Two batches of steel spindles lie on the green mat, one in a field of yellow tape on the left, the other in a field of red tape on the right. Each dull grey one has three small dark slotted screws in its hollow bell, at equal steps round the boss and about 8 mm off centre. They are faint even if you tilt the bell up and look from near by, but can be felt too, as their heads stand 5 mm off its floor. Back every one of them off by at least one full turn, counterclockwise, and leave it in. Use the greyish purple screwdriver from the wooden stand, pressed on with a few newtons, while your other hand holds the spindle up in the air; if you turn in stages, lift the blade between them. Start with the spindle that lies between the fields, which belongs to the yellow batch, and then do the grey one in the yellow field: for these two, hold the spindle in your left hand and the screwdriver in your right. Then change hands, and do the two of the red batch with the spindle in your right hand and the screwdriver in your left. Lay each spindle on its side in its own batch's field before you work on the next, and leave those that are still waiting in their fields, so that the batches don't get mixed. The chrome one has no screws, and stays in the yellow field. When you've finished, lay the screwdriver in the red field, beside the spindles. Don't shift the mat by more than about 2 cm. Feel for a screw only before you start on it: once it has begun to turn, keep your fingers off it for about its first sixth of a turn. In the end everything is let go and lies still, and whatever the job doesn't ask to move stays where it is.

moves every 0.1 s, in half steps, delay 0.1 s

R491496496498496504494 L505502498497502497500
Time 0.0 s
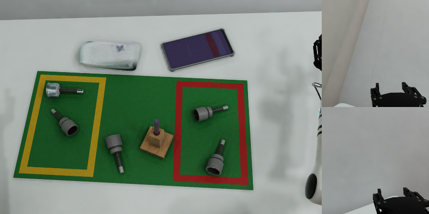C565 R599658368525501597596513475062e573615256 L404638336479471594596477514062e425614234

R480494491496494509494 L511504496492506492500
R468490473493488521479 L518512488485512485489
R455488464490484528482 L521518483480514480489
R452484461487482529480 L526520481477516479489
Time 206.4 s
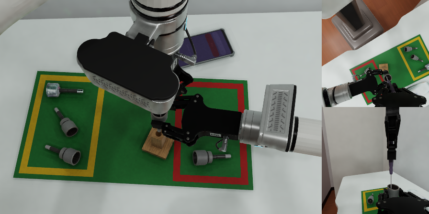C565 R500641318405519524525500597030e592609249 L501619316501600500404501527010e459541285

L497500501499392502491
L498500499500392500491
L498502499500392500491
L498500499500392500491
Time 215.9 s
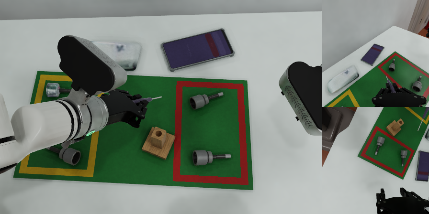C565 R564647325495598519457480588046e608554275 L495650329546574549573500431010e408581270

R492500492 L568522515
R495500496 L568522510
L568520510
L570522514
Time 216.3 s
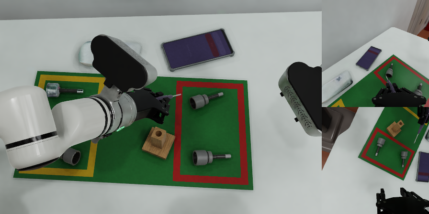C565 R563647324494598519458481588046e608554275 L506654332546574549573500432010e419586273

L573522513
L576522512
L577524515
L576522512
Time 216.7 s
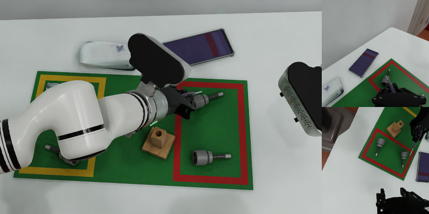C565 R563647324494598518458481588046e608554275 L519659337545574549573501432010e432588277

L570518509
L560514507
L549512504
L540510503
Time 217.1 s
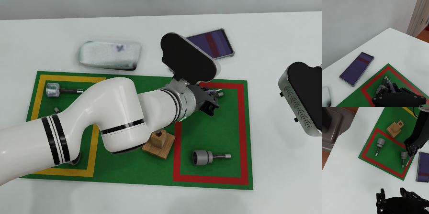C565 R563647324494598518458481588046e608554275 L529663339546574549573501431010e443589278

L532508501e533484508
L526504501e526482510
L523500503
L518502504
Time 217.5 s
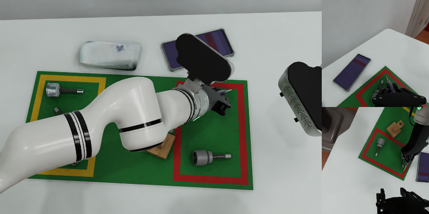C565 R563647324494598518458481588046e608554275 L534664341546574549573501431010e449587279

L520506500
L520504500
L518504499
L514502498e515486507
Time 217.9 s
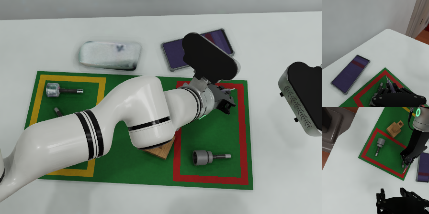C565 R563647324494598518458481588046e608554275 L536665341546574549573501431010e452586279

L508500497e508486506
L505494502
L500496504
hold
